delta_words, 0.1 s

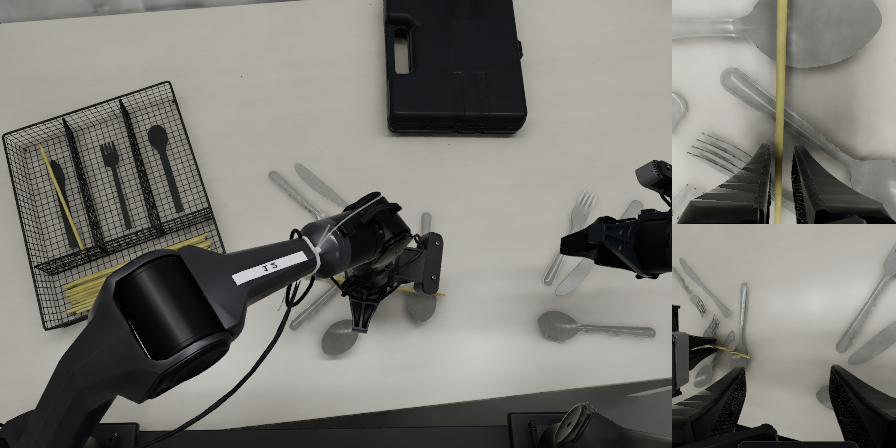R 325 704 245, -50 84 23, 85 52 -3, 59. L 58 832 236, 1 100 1, -17 1 -99, 15. Camera 849, 2 93 37, 100 -2 0

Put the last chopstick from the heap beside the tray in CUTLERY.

R right 0 tipaway 0 open 1 L left 1 down 1 away 1 tipaway 0 close 15
